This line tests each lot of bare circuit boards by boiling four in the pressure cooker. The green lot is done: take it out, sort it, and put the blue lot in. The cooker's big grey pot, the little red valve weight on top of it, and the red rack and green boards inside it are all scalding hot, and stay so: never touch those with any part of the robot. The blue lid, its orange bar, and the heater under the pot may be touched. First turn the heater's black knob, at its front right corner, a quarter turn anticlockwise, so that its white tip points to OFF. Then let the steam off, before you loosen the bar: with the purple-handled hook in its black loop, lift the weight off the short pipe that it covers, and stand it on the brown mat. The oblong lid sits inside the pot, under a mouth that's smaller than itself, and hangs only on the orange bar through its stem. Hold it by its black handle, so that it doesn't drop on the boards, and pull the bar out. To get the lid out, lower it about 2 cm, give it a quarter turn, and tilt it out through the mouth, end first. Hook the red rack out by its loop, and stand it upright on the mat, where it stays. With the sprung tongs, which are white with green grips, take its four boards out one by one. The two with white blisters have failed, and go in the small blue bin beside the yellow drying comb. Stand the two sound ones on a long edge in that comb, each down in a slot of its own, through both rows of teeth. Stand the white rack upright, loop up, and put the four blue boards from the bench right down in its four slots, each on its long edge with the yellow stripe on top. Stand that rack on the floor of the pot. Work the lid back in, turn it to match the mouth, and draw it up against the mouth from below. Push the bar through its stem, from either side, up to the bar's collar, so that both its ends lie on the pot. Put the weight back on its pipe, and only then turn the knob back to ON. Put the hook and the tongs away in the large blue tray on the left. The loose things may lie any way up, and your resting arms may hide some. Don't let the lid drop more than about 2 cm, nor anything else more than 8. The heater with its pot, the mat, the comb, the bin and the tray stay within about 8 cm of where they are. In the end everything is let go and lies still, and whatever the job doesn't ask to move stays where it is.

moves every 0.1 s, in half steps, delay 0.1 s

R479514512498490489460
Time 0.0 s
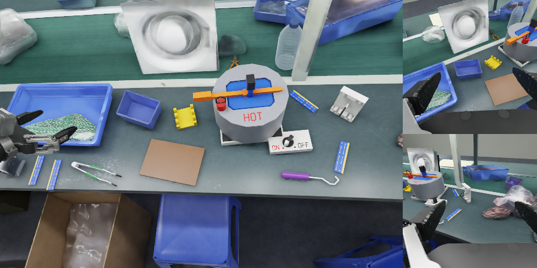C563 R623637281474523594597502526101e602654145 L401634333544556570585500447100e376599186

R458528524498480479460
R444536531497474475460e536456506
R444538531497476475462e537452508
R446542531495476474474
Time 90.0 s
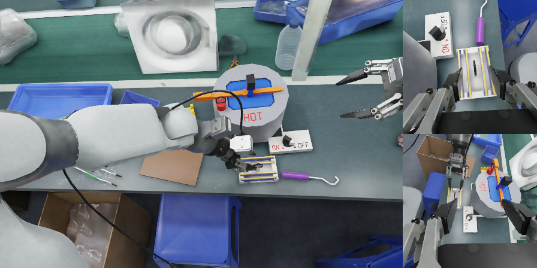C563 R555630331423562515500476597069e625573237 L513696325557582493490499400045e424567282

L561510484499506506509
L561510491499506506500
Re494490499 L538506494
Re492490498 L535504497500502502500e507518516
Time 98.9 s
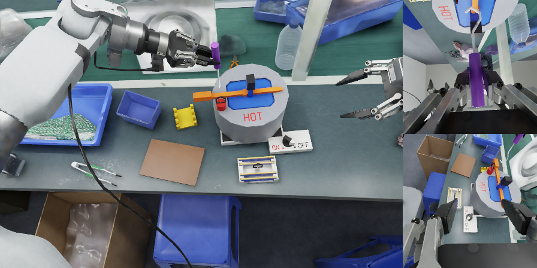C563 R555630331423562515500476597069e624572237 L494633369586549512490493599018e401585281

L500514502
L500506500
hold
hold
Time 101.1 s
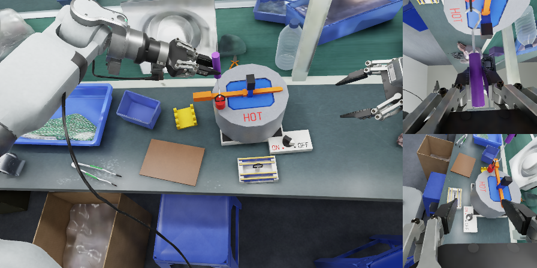C563 R555630331423562515500476597069e624572237 L494633363586550511491493599018e399581276

L500494500
L500496500
L502496502
L502496500
hold
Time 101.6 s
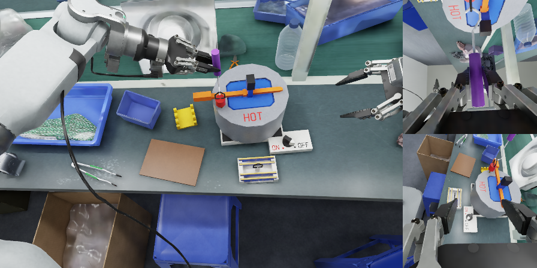C563 R555630331423562515500476597069e624572237 L494632363586550511491493599018e399581276

hold
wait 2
L498494498
L498488498
L484488480500496500490
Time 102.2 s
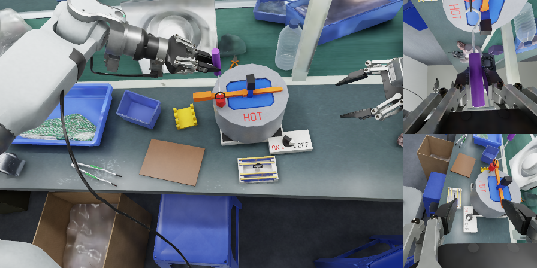C563 R555630331423562515500476597069e624572237 L494631363586550511492493599018e398580275

L469492465500492500490
L457500452500490500490
L458504446500490500490
L457504442500488500490e451498424
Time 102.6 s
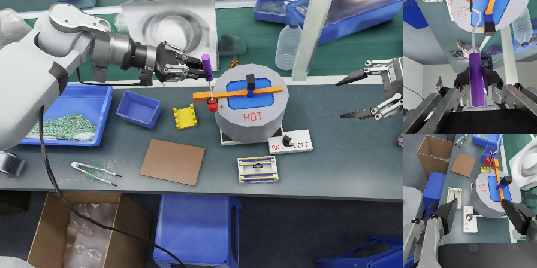C563 R555630331423562515500476597069e624572237 L488629356585550516486493599018e391580266

L459502442500488500490e454502421
L457502442498488502490
L457504444500488502490
L459502444500490500490
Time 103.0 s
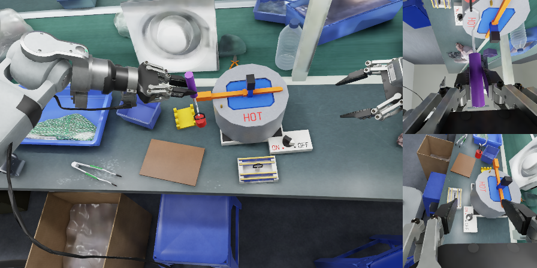C563 R555630331423562515500476597069e624572237 L479629345583550523477493597018e381583250

L459502442500490498490
L462518449502490500490
L467530452502490500490e463568435
L480550467500494498490e477554456
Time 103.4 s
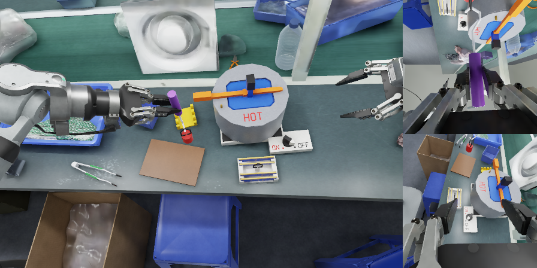C563 R555630331423562515500476597069e624572237 L471632335581551530469493595018e372593236

L492562482
L496574491
L499572496
L500576498
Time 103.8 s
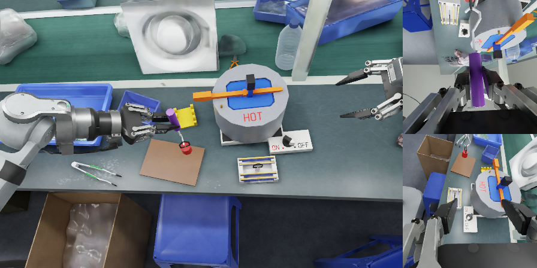C563 R555630331423562515500476597069e624572237 L469643332581549532468492594018e368602231

L500578498
L498578498
L499578496e504490511
L498578498e507484516
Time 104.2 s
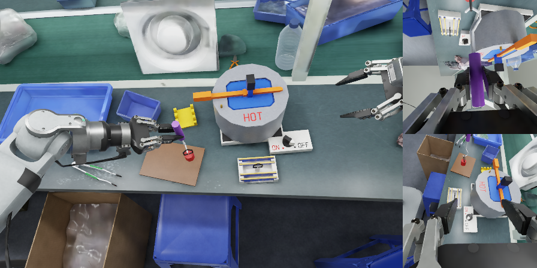C563 R555630331423562515500476597069e624572237 L469657332581549532468492594018e368604233

L499578496
L499556496
L497534497
L498520502
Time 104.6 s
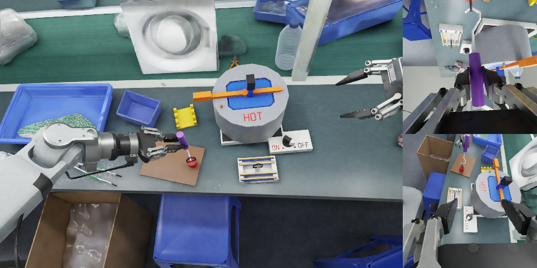C563 R555630331423562515500476597069e624572237 L469669332581549531468493594018e369602236

L498520502
L498524502
L498528502
L494524509
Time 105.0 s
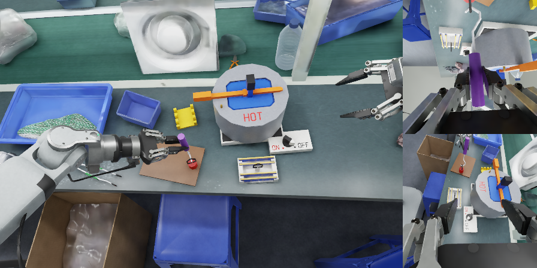C563 R555630331423562515500476597069e624572237 L469672332581549531468493594018e369602237

L492516519
L490506527e514470530
L488504528
L490490518
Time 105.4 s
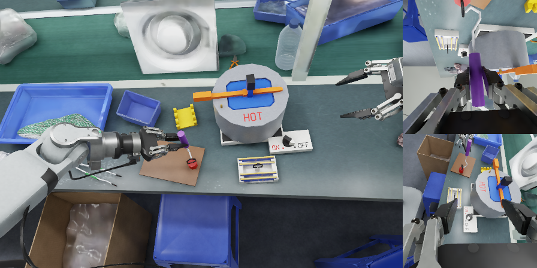C563 R555630331423562515500476597069e624572237 L468673335581549532468493594018e371598241

L492472507
L498448502
L500438502
L500462500e503482488
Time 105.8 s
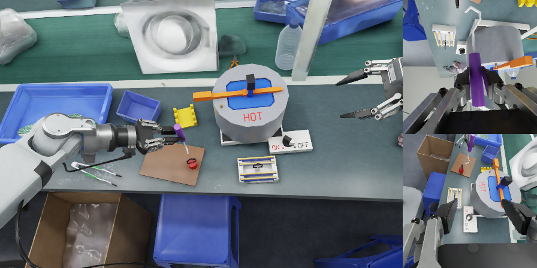C563 R555630331423562515500476597069e624572237 L467666337581550531467493594018e372596241

L500490500e505486497
L498508498
L498506498
L498504498
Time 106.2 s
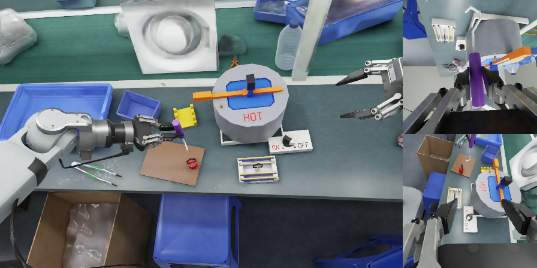C563 R555630331423562515500476597069e624572237 L467663337581550532468493594018e372594240

L498504498
hold
hold
R471498502498516502490 L494484501488488497490
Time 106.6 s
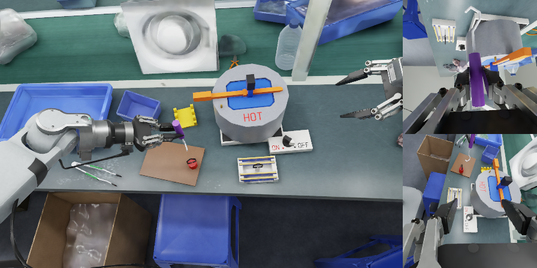C563 R555630331423562515500476597069e624572236 L467663337581550532468493594018e372595239

R441498506495530503490 L488466499479476493490
R426500494493530503493 L488466499478472489490
R426506492493530503500 L490482498478472489490
R426506494493532503500e499492477 L488494497476472489490e492514470
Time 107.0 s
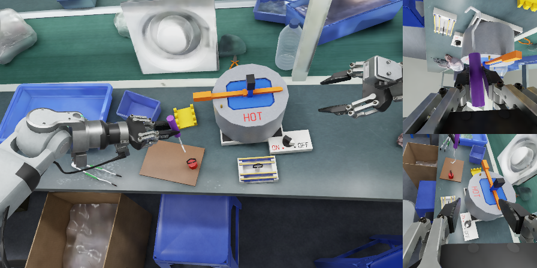C563 R543630334426560529521479596060e624569232 L464659338577551537452508587018e370597233

R426508494493534503500e497492485 L490496498476472489490e494508472
R423504498495534505500 L486500497475472491490
R423506496493534503500 L489498496475474491490
R427510499494534501500 L488496497475474491490
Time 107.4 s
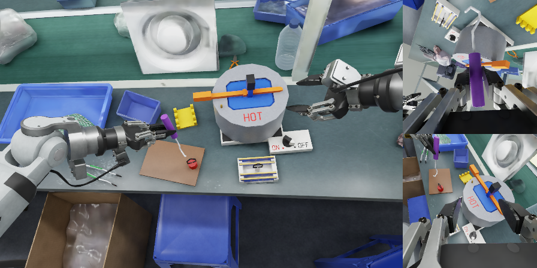C563 R529630335434560546547485587060e621566230 L462659338573553544437528572018e369599228

R428510501494534501500 L486498497475472491490e514452484
R441518508493534503500 L486500497475472491490e521434486
R452524514493534503500 L482506496475472493490
R466532523493536503500 L485506495475474491490
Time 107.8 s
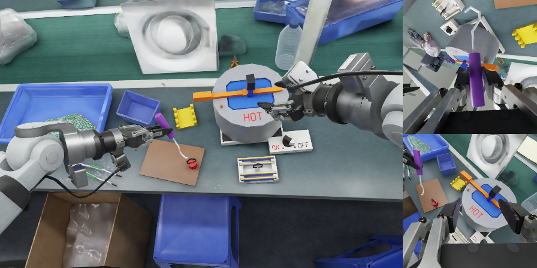C563 R516632339448560560570490571060e613558234 L459658339568556548427544552018e371591224

R473534529494536501500 L485502495475474491490e524442493
R482538535493536503500 L484502497473472490490e531432497
R487538540493536503500e450494561 L484506497473472492490
R494540546493538503500e457506568 L485508495473472492490
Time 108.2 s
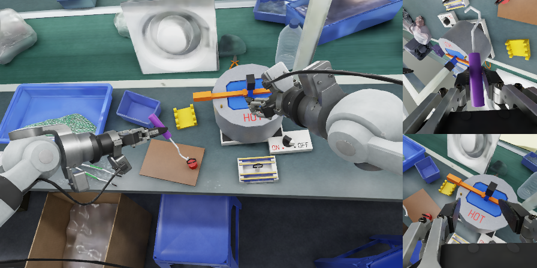C563 R511638346465562570587494549060e601553243 L455658339562560551423558527018e376581223

R490538545495536505500 L485504495475474493490
R494532540495530503500 L485502495475474493490e536442502
R497526532496524501500 L486502497475474491490e542440505
R500518529497520503500e505540554 L484506497475472493490
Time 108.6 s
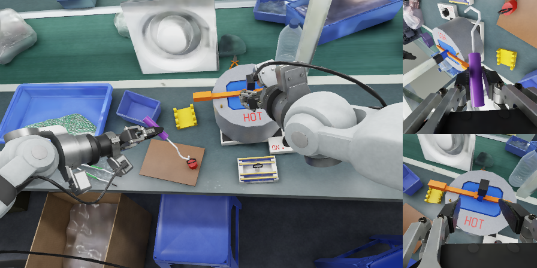C563 R510645354481565574596497527060e592554255 L452658339557565551425566500018e382572222

R498516526497516503500e520550558 L482506496473472492490
R495518522497514505500 L485504495473474492490
R494512519499512504500 L484504497475474493490
R499512516500510502500e508538539 L482504498475472491490
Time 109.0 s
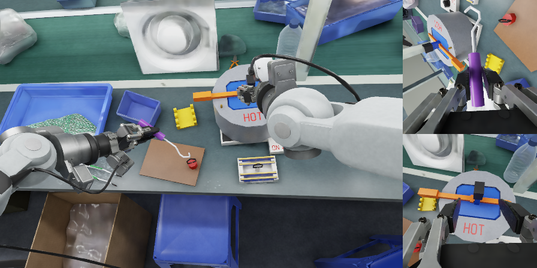C563 R510649359489566574599499515060e592560264 L449659338551571549432568472018e389562224

R501510515498510502500e520548541 L482504496473472490490
R496512509497508503500 L482504496473474492490
R494506507498506502500 L482502500475474493490e519484506
R498504508500506500500e515538526 L482502500475472491490e508494502
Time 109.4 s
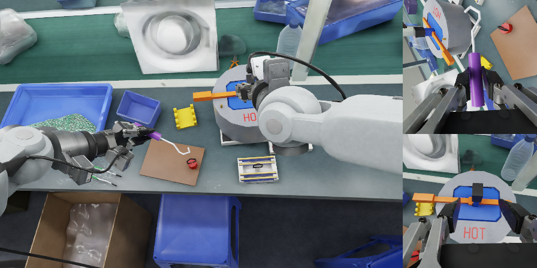C563 R510651362493566574600500509060e593566270 L445661337547576545446565447018e397555226

R500502508500504500500e524548530 L487496501476472489490
R497512505497506503500 L485496503475474491490
R498508510497508503500 L483500503475474493490e507494508
R499504506e514538521 L484500501475474491490e497502503
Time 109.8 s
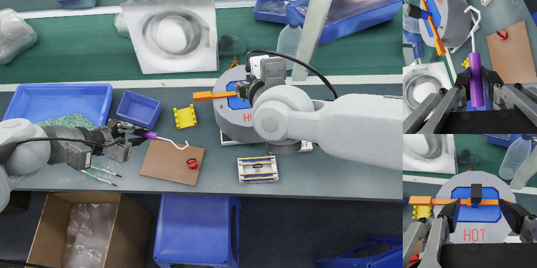C563 R510652363497567574600500505060e595572274 L442662337544581539463556426018e401552227

Re524546522 L487494501478474489490
R498502500 L483496503477474491490
L483498503475472491490
Re514528511 L485500503477474491490e503498513
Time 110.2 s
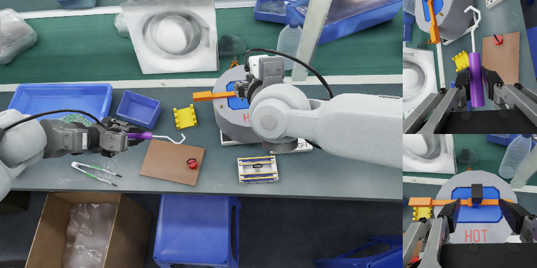C563 R509652364497567574600501503060e596577277 L439662336544583533481545413018e402551229

Re517536514 L487498503479478493490e499502512
R498504500 L491498504485484495490
L491498504487484493490
L489500502483480492490
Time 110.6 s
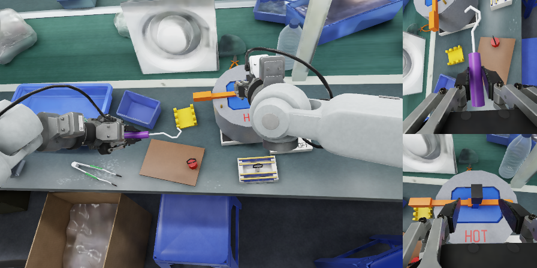C563 R509652364497567574600501503060e598581278 L436662335544586527500530405018e403551231

Re514536513 L489500502485482495490
Re514536513 L493500503492492498490
R498504498 L497498503
L499498504
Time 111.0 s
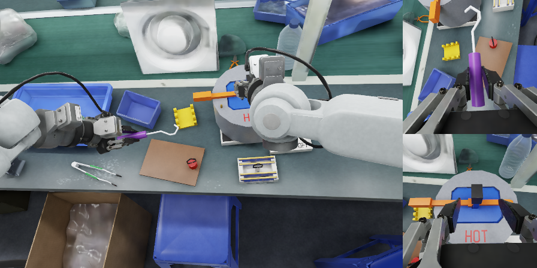C563 R509652364497567574600501503060e599585280 L435663334544586524509522403018e403551233

L501498504
hold
hold
L494504501489488496490
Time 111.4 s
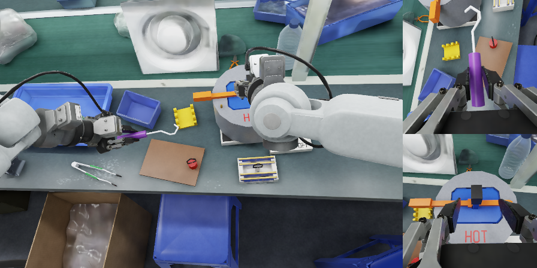C563 R510652364497567574600501503060e600585280 L435663335544586524509522403018e403551234

L488510499479476491490
L484526499475474491490
Re507524508 L486538499475474491490
Re508528510 L488556497481480492490
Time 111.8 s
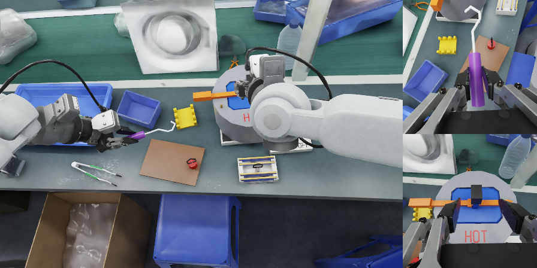C563 R510652364497567574600501503060e600585280 L433665334546587520523510403018e404551236

R496504499 L492566498489488496490
L497572497493494496490
L498574498
L500574498498498500490
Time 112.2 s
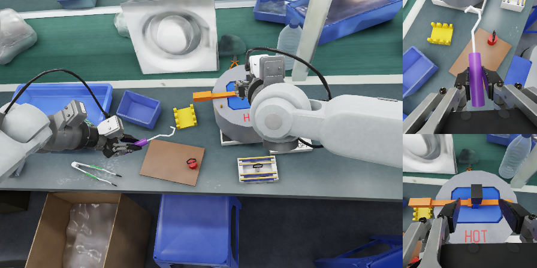C563 R510652364497567574600501503060e601588281 L431679334548586516533499406018e401556245

Re505520505 L501574496
Re507520506 L504574493496498499490
L501574494
L501572496496500499490e476542536
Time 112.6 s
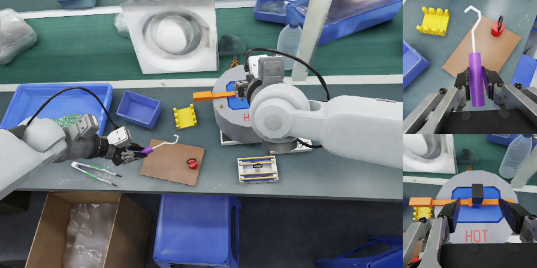C563 R509652364497567574600501503060e601590282 L431693334548586516535498406018e398562252

L498572498e476546534
L500572500498498498490
L500572498
L500552498
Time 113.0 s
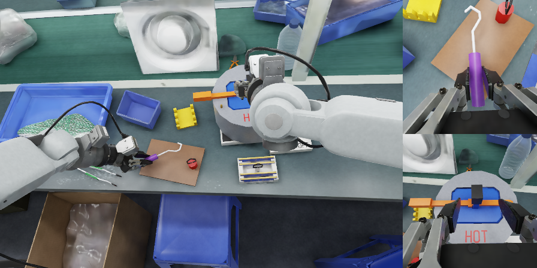C563 R509652364497567574600501503060e601591282 L431707333548586515536497407018e394570259

L500532498
L500512502500500500517
Re503510503 L500504500500500500517
Re503510503 L500500502500500500515
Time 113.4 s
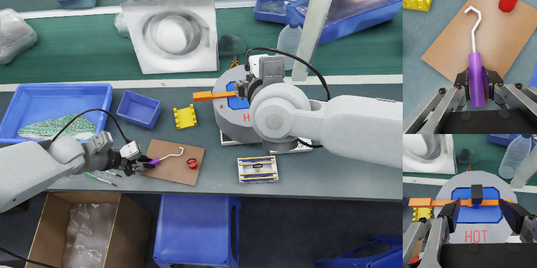C563 R510652364497567574600501503060e601591282 L431713333549586515536496407024e393574262

L500500502500500500505
hold
hold
hold
L503472503504502501518
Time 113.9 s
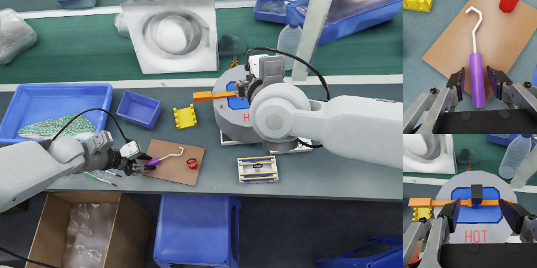C563 R510652364497567574600501503060e601592282 L431713333549586515536496407033e393573262

L507442506508502502518
L509432506509502504514
L518448512521506507500
L526460522533508507500
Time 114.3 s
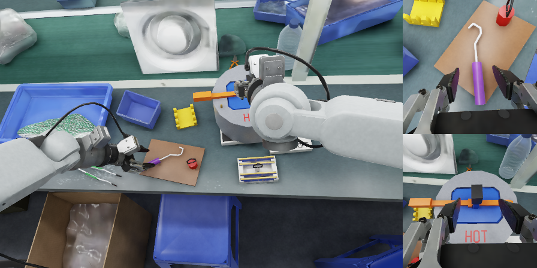C563 R509652364497567574600501503060e601592282 L432703336547586520535503406051e394568257

L535470518536510506500
L535476518535510508500
L537480518535510508500
L537480518536510506500e488506489
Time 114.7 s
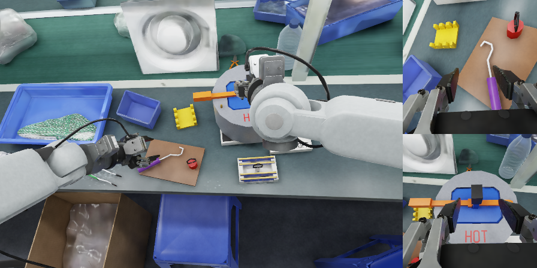C563 R510652364497567574600501503060e601592282 L438697342544581540528530409051e394565252

L537482518536510506500e485512493
L537480518536510506500
L539480517536510506500
L537482518535510508500
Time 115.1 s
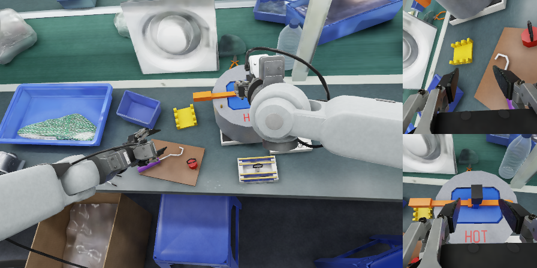C563 R510652364497567574600501503060e601592282 L444692348543570557519555419051e392567252

L537484518535510508500
L539484519536510506500
L537486518534508505500
L537484520533508507500
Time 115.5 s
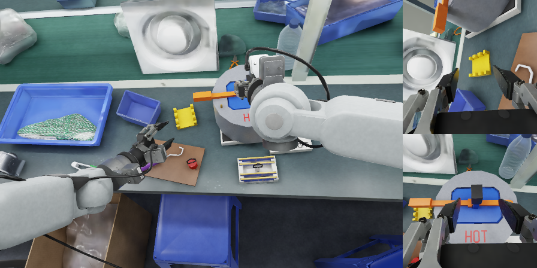C563 R510652364497567574600501503060e601592282 L451687353543555572510576436051e390573256

L537482520535510508500
L537484520536510506500e488552536
L532486521536510506500e492554539
L532484523535510508500
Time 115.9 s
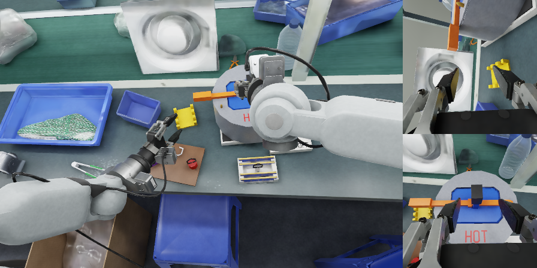C563 R510652364497567574600501503060e601592282 L458682358546537581502591458051e388582263

L530486523533508507500
L526488520527506506500
L521492515522506505500
L512494509512504503500
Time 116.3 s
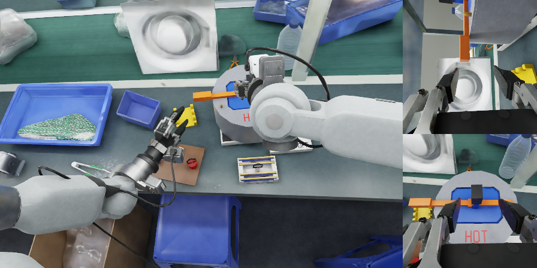C563 R510652364497567574600501503060e601592282 L463678363549520585496598479051e389590271

L509498506510504502500
L513492507514504503500
L510496508512502503500
L511496506510502502500
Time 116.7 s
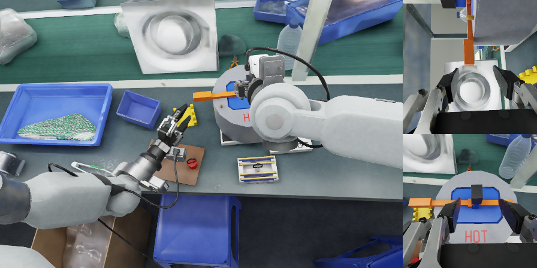C563 R510652364497567574600501503060e601592282 L465676364550514585494599488051e390593274

L511494506510504502500
L511494506510504502500
L509494506510502502500
L507496504506502501500
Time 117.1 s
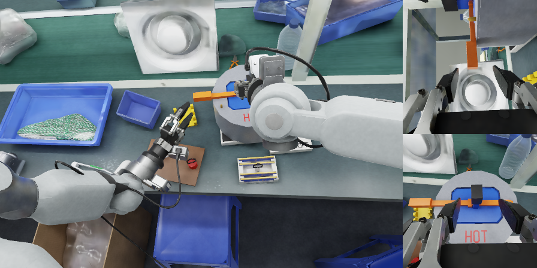C563 R510652364497567574600501503060e601592282 L467675366551509585492600494051e391595277

L504498501
hold
hold
hold
R498522518502498498485 L521496519500502498492
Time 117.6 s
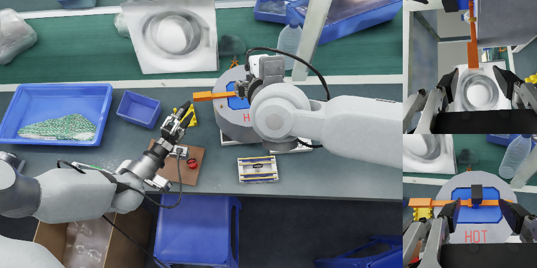C563 R510652364497567574600501503060e601592282 L467675366552508585491600496051e392596278

R494546536502498498485 L538494541500502498492
R496560538498500500490 L541494550502500498494
R498550538 L533496546
R500528527 L518502528
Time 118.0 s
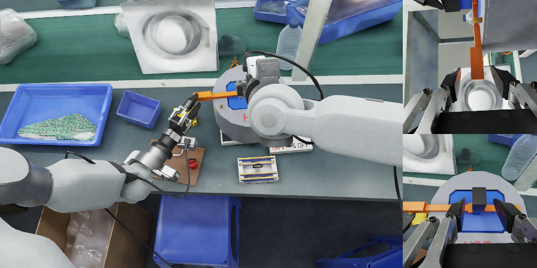C563 R509659371497566575600500504046e600596285 L474674373552507585493600497044e396597282

R499518512 L509500516
R497506503500500500460 L503502507498500502460
R498504502500500500460 L502502502498500500460
R498502502500500500465 L500498500500500500466
